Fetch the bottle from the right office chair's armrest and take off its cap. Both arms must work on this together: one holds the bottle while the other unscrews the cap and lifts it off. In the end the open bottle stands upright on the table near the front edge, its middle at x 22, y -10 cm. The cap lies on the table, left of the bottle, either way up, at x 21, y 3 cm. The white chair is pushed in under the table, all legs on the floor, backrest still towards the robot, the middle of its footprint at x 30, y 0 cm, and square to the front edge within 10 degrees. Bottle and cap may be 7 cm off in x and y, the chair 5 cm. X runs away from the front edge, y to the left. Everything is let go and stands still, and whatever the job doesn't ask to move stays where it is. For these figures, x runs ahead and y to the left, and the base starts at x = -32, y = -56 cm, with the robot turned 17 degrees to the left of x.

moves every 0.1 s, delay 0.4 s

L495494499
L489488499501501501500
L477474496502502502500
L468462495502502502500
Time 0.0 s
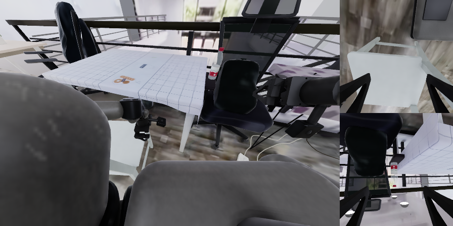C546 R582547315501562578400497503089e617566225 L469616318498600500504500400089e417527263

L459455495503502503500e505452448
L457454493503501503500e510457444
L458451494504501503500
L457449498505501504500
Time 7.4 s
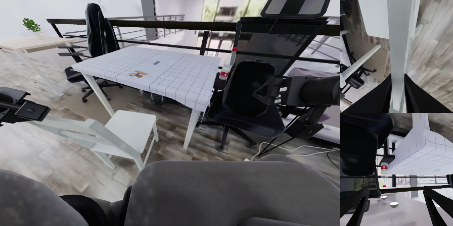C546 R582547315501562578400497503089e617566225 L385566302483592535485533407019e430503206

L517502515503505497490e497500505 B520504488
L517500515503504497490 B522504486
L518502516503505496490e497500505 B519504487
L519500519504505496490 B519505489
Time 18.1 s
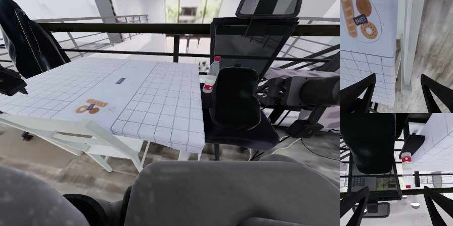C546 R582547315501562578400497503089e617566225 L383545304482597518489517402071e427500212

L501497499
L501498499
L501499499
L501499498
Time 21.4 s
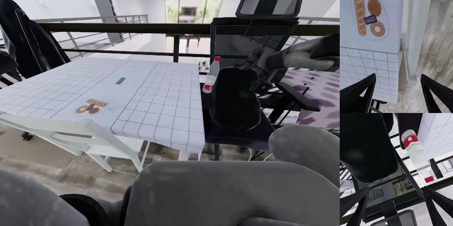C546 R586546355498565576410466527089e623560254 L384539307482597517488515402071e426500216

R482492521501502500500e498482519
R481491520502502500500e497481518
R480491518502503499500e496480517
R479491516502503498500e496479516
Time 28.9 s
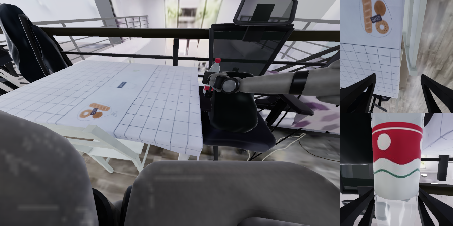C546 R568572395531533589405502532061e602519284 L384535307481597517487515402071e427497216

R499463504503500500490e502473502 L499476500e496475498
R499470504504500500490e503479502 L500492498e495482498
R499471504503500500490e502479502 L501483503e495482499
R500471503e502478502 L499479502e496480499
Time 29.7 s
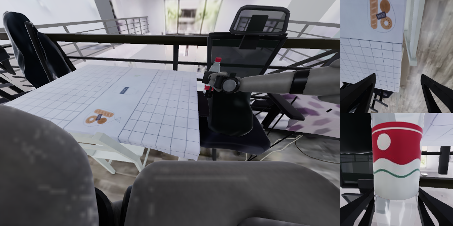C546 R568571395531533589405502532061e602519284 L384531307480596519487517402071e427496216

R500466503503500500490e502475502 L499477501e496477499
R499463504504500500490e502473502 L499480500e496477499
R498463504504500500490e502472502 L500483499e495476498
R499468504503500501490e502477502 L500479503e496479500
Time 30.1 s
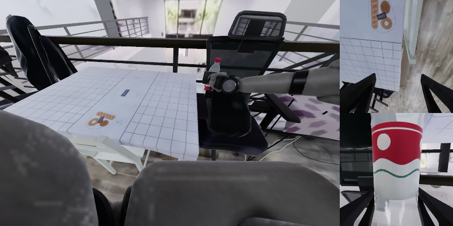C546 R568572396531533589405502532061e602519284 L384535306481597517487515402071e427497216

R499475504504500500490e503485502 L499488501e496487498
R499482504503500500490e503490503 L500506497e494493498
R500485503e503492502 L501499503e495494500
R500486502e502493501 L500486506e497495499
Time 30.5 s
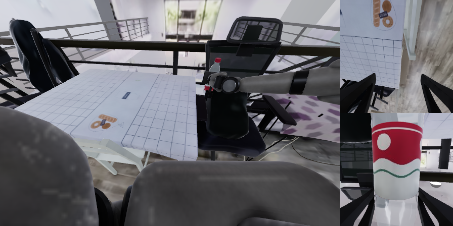C546 R568571396531533589405501532061e602519284 L384530308480596520487517402071e427497216

R500486503503500500490e502494501 L498496501e497497499
R500487503503500500490 L498499500
R500487503503500500490
R500489502 L499498501
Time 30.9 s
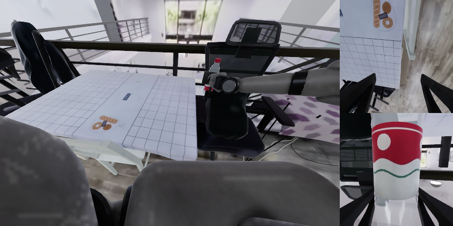C546 R568572396531533589405502532061e602520284 L385535307482597517486515402071e427498216

R500491502
R499495501
R500498500
hold
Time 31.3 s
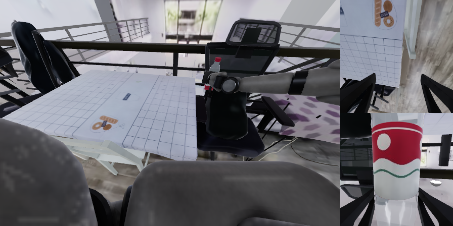C546 R568570396531531590405501532061e602520284 L384536307482597517487515402071e427498216

hold
hold
R493500497500498500490 L502499501499502499500
R486500493500496500490 L505499502499504499500
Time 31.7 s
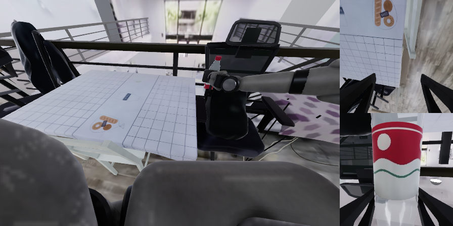C546 R568569397530530590405501532061e602519284 L384536307481597517487515402071e426498216

R469503485500492500490 L510500504498508499500
R459504480500489500490 L514501506497511499500
R452504477499487500490 L517501507497513499500
R450504477499486500490 L519500508497515499500
R448503477500486500490 L519500508497515499496
R445504476500485500490 L519501509497515498500
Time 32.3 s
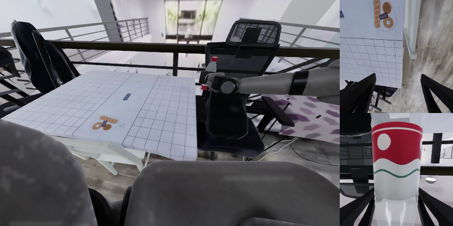C546 R557570391521530593402500522061e601519284 L386536308483597516480512403071e426498218

R445505475500485500490 L519502509496516498500
R446504476500486501490 L519501509496516499500
R445505475499485501490 L519502508497515499500
R444505474499485500490 L519502508497515498500
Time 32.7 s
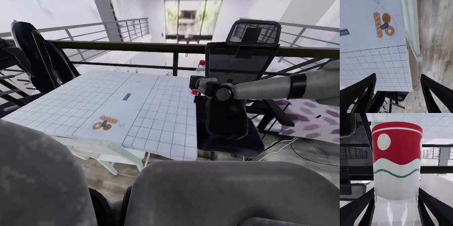C546 R538572382504530595400501504061e600519285 L393537311487598515462509408068e424498221

R445507474499485500490 L518501508496515499500
R445507474499485500490 L519501509496516499500
R444507473499485500490 L520502509497516498494
R444510471499485499490 L519502508497515498494
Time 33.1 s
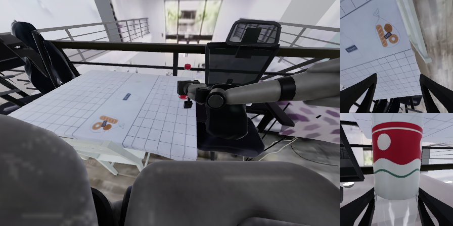C546 R517573373486530594401500486061e596520288 L399538314491599513444505417068e423499227

R444511470498484499490 L518501508496515499500
R445511471498484500490 L518502508496516499500
R446510473498485500490 L517510504493517499500
R446510473498486499490 L516518502490516499500
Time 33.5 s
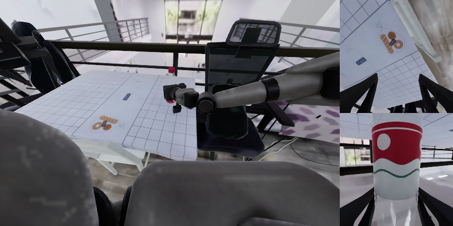C546 R496573363469528591405501467061e590522293 L406538317494599510429503430062e421499233

R445509471499485500490 L517518502491515499500
R444506471499484501490 L515514502493514500500
R445507472499485500490 L515509504495514500495
R445507472499486500490 L517507505495513500495
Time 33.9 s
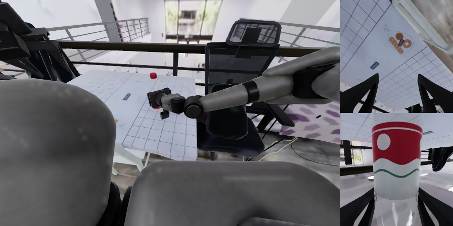C546 R476577353452530583414501450061e581526299 L414536322498600509415503447062e421497239

R446507471499486500490 L515511505495511499500
R448507471498486500490 L515511505496509499500
R455510476498489500490 L514513505497507499500e505496512
R462513479498491500490 L515513505498506500500e504496510
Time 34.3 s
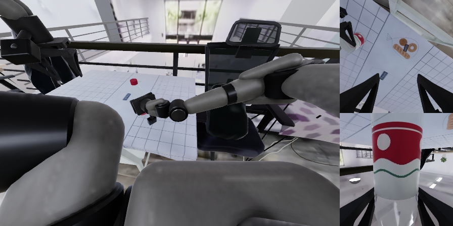C546 R455579343437529572425501434061e570530303 L420540324499600503407500463057e422495247

R472517483498494500490 L514515504498505501500
R479520485499496500490 L515517504499503500500
R486521488 L514518505
R490518491 L514516505e500500505
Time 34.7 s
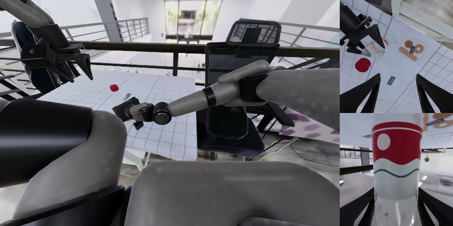C546 R438582335427529562435501424061e558535306 L425544327499600500404500472057e423496252

R493513494 L512512504e504495505
R496510495 L508511502
R498507495 L506508502
R498505495 L506507501
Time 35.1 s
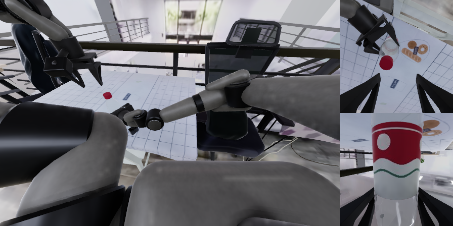C546 R432589332426529560438502422061e552539306 L430550329500600501403500474057e421498253

R498503496 L504504500
R498503496 L504502500e503496502
R499503496 L503501500e503495502
R499503496
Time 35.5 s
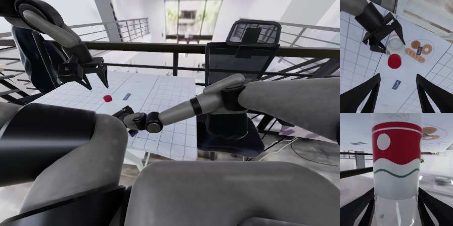C546 R431591332426529560437501422061e551542306 L432553330499600500403499474057e422498254

R499503497 L502500499
R499502497 L502500499
R500502498
hold
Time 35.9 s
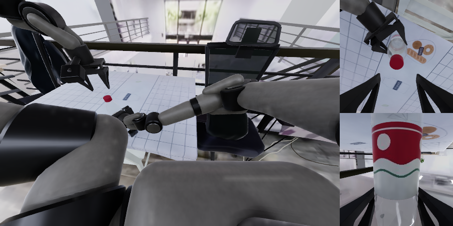C546 R431591332426529560437501422061e551542306 L432554330499600500404500474057e422497254

hold
hold
hold
L500505500
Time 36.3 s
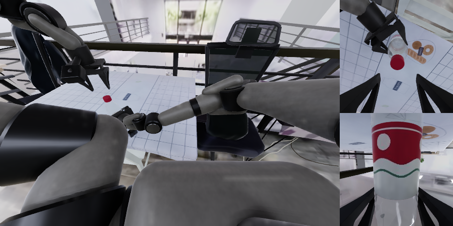C546 R431591331425529560438500422061e551542306 L433554330499600500403499474057e422498254

L500512500
L500521501500500500490
L500526501500499499490
L501522501500499499492
L500517501
L500509501
L500505501
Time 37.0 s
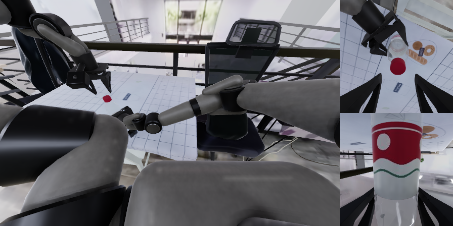C546 R431591331425529560438500422061e551542306 L433561330498600500403498476046e419501254

L500502501500499499460
L499500502500499500460
L500498501500499500471
L500500500500499499472
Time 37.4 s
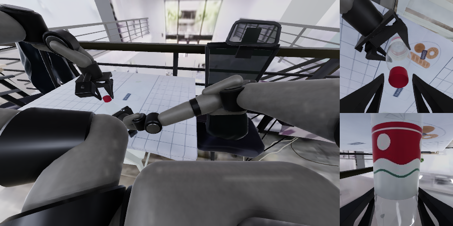C546 R431591331425529560438500422061e551542306 L433566330499600499403499475045e417506254

L499500501500499499472
L499499501500499500472
L500498501500477500490
L500499500500455500490
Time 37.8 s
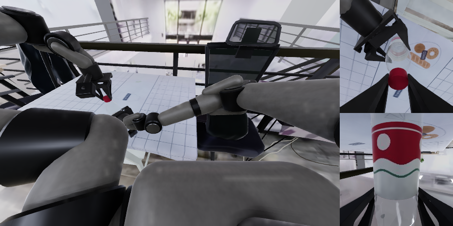C546 R431591331425529560438500422061e551542306 L433567330498600499403498476029e417504253

L500496500501448501490
L500496499501448501490
L500497499500448500490
L500497499500448500490e512484489
L500497498500448501490e506492494
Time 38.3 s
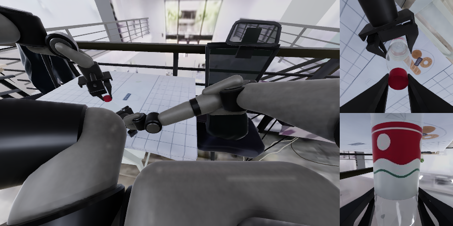C546 R431591332425529560437500422061e551542306 L433567330499600499427499431029e421497248

L500498498500448500490
L501499498500448500490
L501501498499448500490
L501502498499449499490
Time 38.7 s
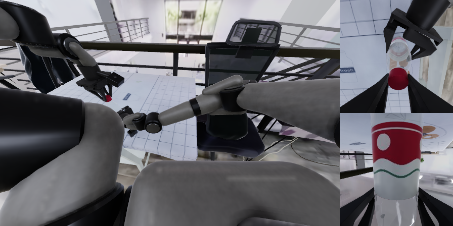C546 R431591332425529560438500422061e551542306 L433566330500600500496500400029e427489245

L501505498499449498490
L501503498498470498490e486525522
L501503498498492497490
L501494499
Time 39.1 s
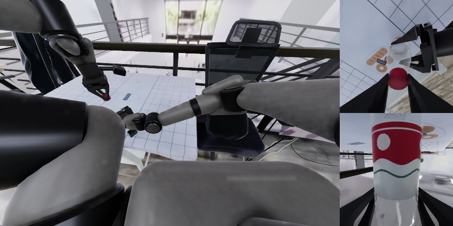C546 R431591331425529560438500422061e551542306 L433565330499600502566502425029e425492249

L502488500e514479496
L502484500e519473495
L501480501
L501486501
